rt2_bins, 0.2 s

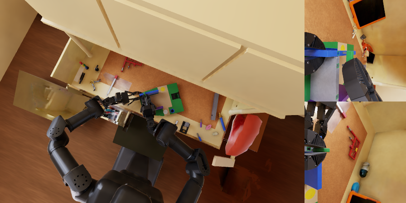R 534 142 138, 71 52 -47, 59 -81 0, 9. L 540 178 69, 57 -78 -26, -81 -59 0, 12. Camera 413 46 1126, 11 4 -99, 38 -93 0

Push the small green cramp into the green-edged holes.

0 128 127 127 129 127 128 255 128 128 128 128 128 128 255
